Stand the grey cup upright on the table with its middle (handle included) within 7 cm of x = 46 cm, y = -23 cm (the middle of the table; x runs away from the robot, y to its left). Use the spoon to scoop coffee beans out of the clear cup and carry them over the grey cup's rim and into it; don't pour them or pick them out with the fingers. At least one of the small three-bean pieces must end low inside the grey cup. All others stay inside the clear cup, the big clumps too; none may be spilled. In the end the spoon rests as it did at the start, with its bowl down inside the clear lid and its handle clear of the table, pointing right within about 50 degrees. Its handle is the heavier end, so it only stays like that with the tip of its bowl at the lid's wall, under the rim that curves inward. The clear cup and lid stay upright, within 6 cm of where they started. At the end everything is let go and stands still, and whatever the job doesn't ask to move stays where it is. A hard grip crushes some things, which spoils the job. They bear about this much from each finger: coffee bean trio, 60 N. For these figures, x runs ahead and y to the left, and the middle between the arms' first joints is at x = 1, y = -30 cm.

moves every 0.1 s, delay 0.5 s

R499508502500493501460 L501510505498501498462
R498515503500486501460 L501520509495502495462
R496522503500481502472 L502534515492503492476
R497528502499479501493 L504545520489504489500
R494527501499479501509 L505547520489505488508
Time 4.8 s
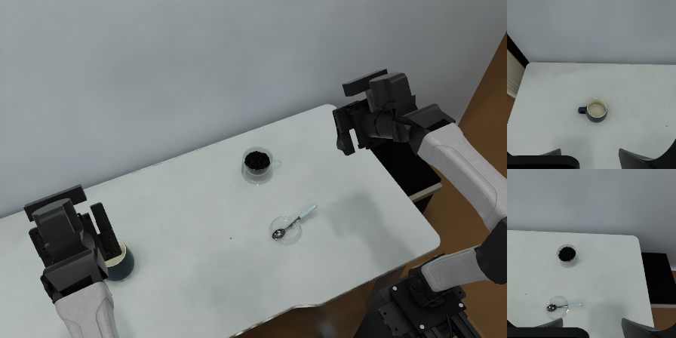C554 R559707424466568565589499546074 L423706353466567566589501545075

R492526502500478501500 L507546521490505488500
R492527502500478501500 L508543522491506488500
R494529501499478501500 L508542523491506489500
R495529501499478501500 L508542524491506489500
R495529500499478502500 L508544523491506488500
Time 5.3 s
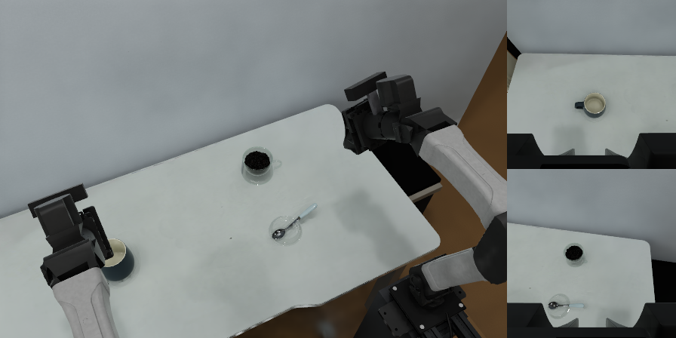C554 R559711425455566560581501559033 L423715357472574561590498543037

R495528500500478502500 L508544522491505488500
R495529499499478502500 L507545521491505489500
R495529499499478502500 L507545521492505490500
R495528498499478502500 L507543520492505490500
R495528498500478502500 L504543521494504493500
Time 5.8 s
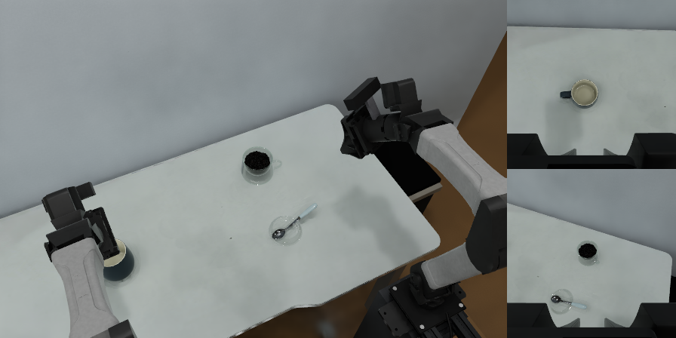C554 R557718427441565548565502576031 L424732364486585551592492539035

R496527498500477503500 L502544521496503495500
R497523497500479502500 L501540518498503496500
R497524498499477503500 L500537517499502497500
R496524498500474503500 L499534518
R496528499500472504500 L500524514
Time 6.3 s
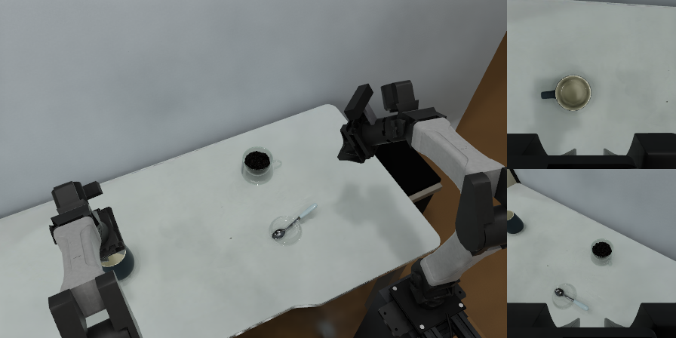C554 R556727429430563533545503589031 L424748372499591541592485537035

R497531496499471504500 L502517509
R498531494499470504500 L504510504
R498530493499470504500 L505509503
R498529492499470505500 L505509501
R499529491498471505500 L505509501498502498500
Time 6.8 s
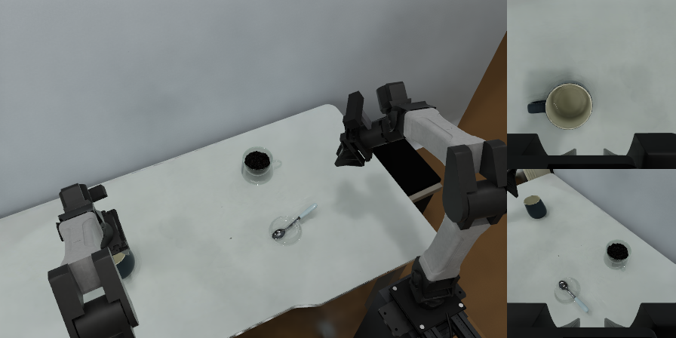C554 R554736431422561514520503598031 L423761378502592539592483536035

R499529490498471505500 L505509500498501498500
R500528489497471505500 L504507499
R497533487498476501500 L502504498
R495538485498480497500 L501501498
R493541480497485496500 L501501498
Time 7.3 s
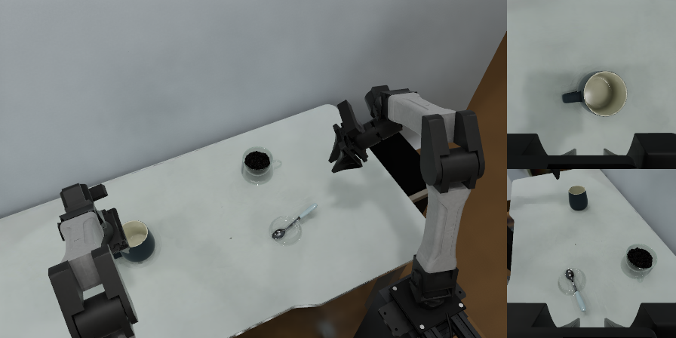C554 R553747434421559486484502599031 L422762380502591540592483535035

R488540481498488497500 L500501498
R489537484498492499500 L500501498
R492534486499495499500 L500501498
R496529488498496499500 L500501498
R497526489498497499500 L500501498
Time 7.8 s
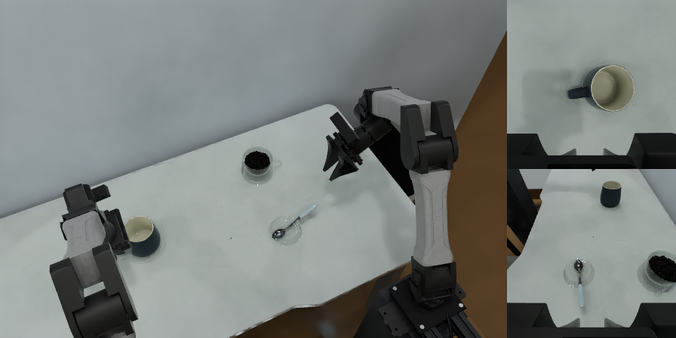C554 R551759435426558465458500591031 L423764380503592540592482535035

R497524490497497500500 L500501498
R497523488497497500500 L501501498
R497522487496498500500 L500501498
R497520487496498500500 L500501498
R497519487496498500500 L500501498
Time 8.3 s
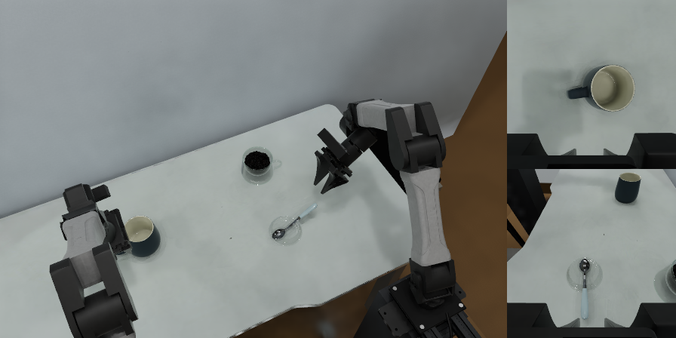C554 R546768431429558459450500587031 L423764380503592540592482535035

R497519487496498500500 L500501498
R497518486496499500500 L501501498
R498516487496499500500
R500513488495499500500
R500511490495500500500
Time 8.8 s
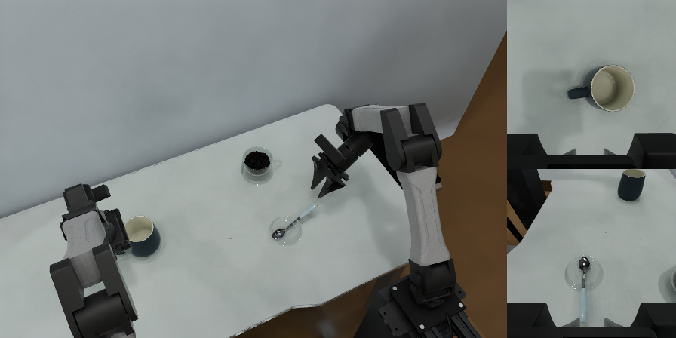C554 R545773431430558458448499585031 L423764380503592540592482535035

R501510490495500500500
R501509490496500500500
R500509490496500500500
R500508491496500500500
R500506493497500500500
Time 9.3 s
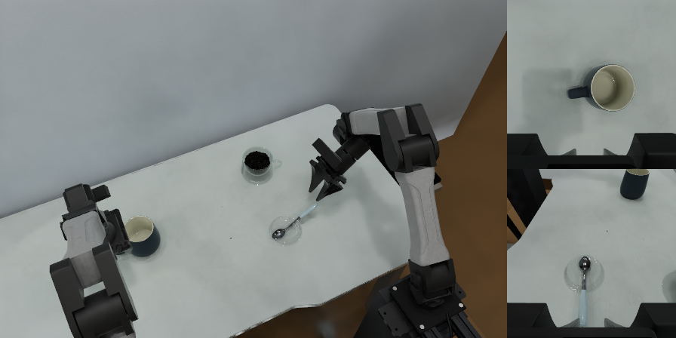C554 R544775430431558458447498585031 L423764380503592539592482535035

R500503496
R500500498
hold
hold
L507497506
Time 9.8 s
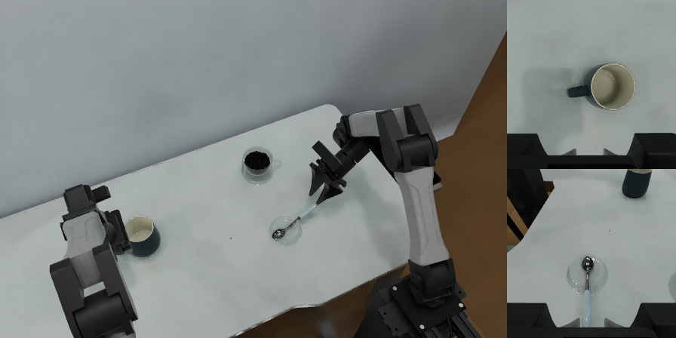C554 R544777428431557456447501585031 L424764380503592539592482535035

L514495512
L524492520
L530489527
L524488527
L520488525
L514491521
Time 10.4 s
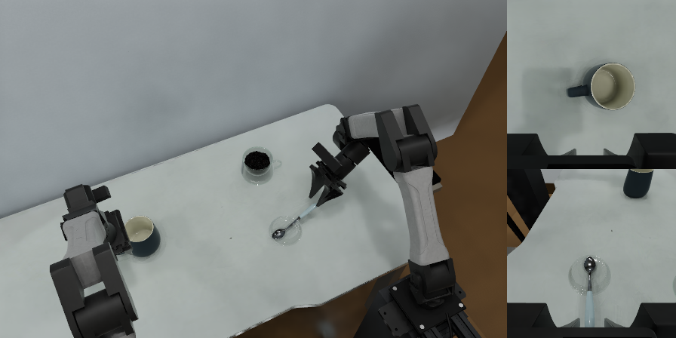C554 R544778427431557456447502585031 L424764380504592539592482535035

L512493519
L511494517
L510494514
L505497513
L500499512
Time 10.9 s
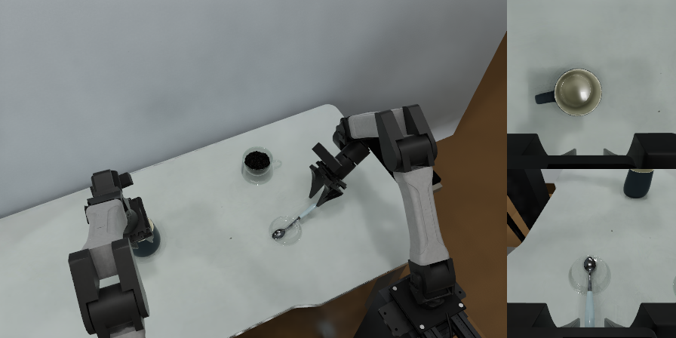C554 R544778427431557456447502585031 L436761388505592539593481533035

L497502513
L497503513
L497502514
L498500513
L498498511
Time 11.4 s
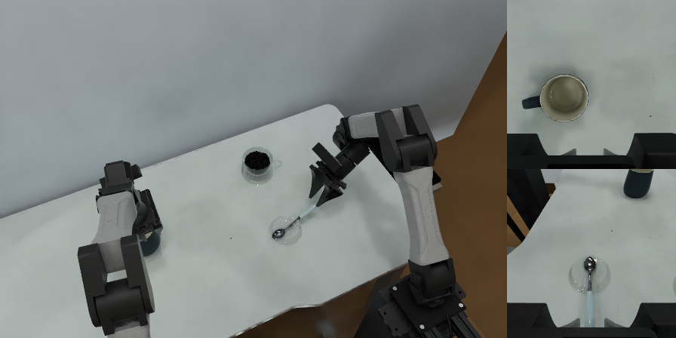C554 R544778427431557456447502585031 L441760392505592538592481534035

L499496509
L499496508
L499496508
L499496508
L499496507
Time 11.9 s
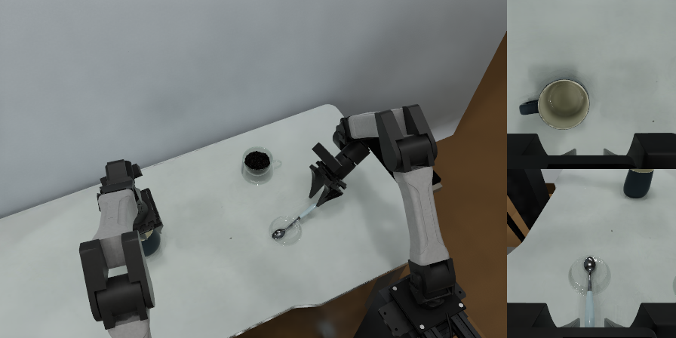C554 R544778427431557456447502585031 L440763394504593537592482535035

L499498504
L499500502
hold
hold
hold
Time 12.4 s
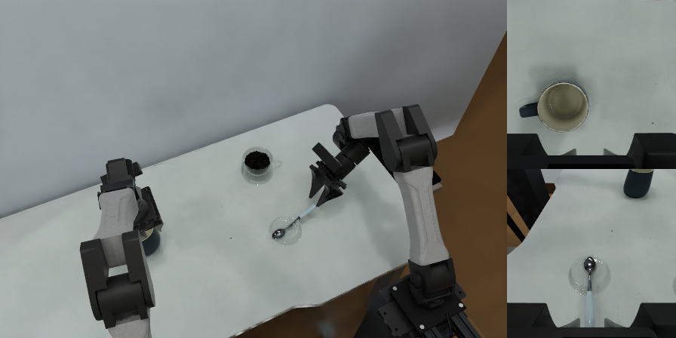C554 R544778427431557456447502585031 L440762395504592538592482535035

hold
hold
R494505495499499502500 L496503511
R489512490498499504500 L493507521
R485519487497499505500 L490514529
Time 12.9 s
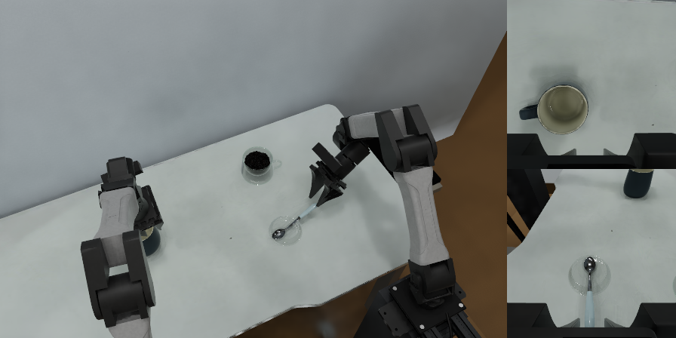C554 R544778427431557456447502585031 L440762396503592538592482535035

R483524485497499506500 L489519528
R487522490497499504500 L493516514
R492522492497500503500 L496519503497500499500
R494520496 L498521496497500499500
R496517497 L498517496
R497516495 L498520497
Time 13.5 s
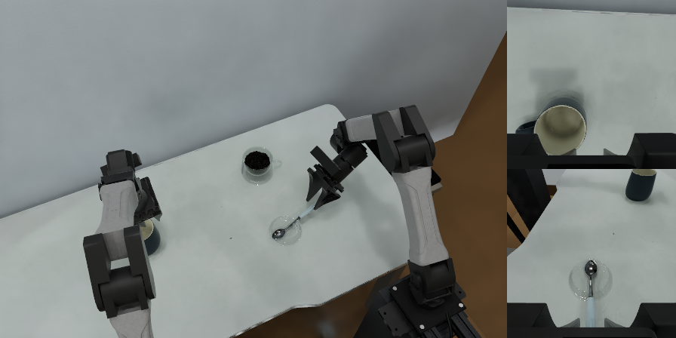C554 R541779425430555454446500584031 L438764405502591541592482534035

R499515494497501500500 L498520497
R499514494496501500500 L498521497
R500513494496501499500 L499520496
R500511494496501499500 L499519496
R500510494496501499500 L498517496
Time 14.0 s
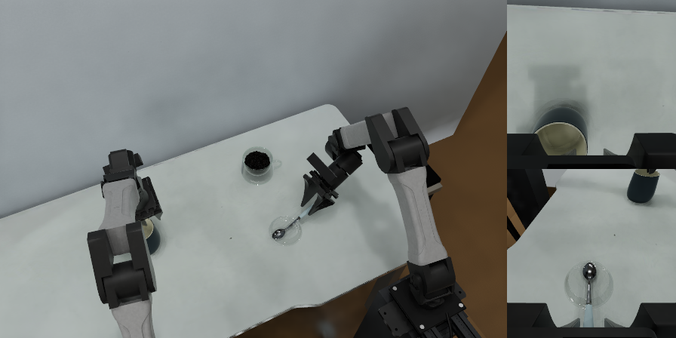C554 R539784424428553454445498583031 L437771408503592539592482535035

R500510494495501499500 L498517496
R500510493495501499500 L498517496
R500508494496501499500 L499518495
R500504497497500500490 L499516495499500500487
R499500500499500500490 L499512495499500500487
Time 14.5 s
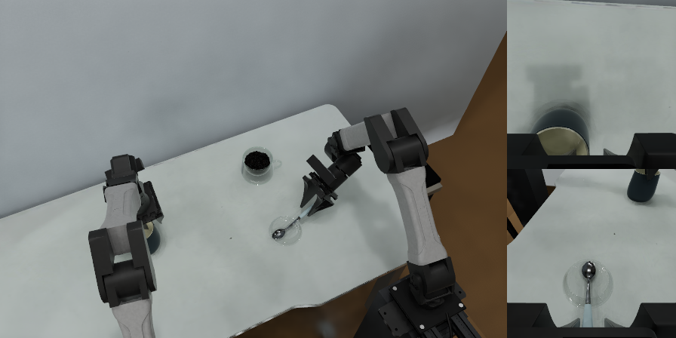C554 R538785424428553455445497583031 L437775408503592539592482535035

L498509496499500500495
R500499501500500500505 L498508496499500500506
R500498502 L498508495
R500498501 L498508495
L499508495
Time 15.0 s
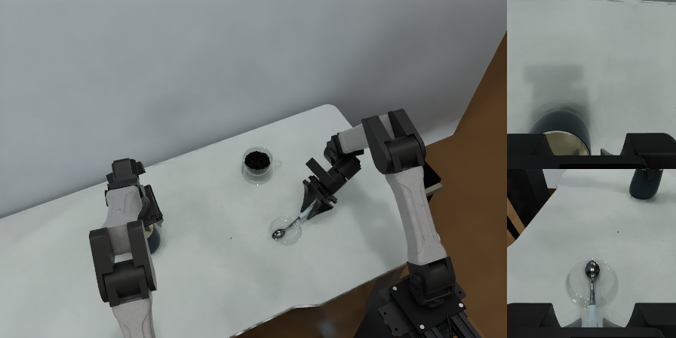C554 R538788422428552453445500584021 L437778408503592539592482535022

L500506497
R500500500500500500491 L499503499500501500488
R500500500500500500491 L499500500500501500488
hold
hold
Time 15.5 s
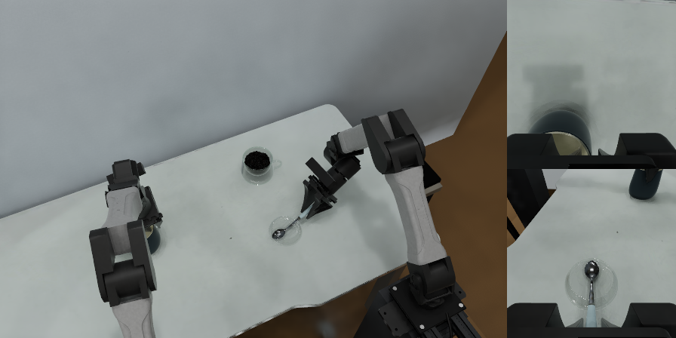C554 R538788422428551453445500584022 L437779407503592539592482535022

hold
hold
R500500500500500500486 L501499500500501500490
R500500500500500500486 L501499500500500500490
R500500501500500500488 L501499500500500499491
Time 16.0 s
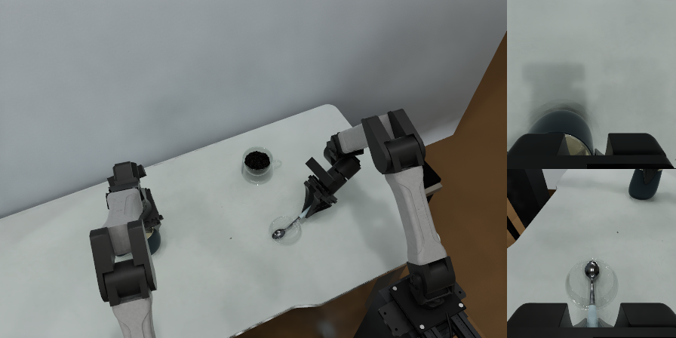C554 R538788422428551453445501584013 L437781407503592539592483535010

R500500501500500500488 L500499500500500499491
R500500500500500500488 L500499500500500499491
hold
hold
hold
